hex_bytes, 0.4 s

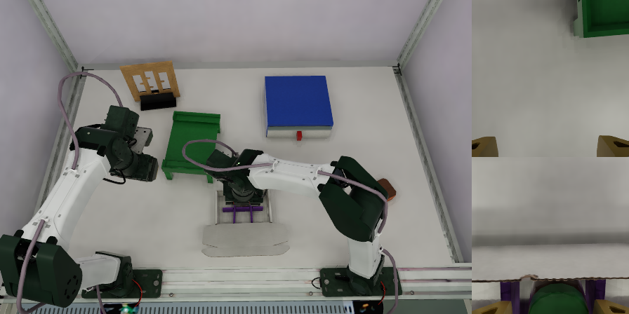R 11 914 388, 0 99 17, 100 0 0, 37. L -253 801 416, 5 97 26, 99 0 -17, 47. Camera 954, -1 87 50, 100 1 0

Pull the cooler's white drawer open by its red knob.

81E7FD75B8008008009EF8008008008008008007CA
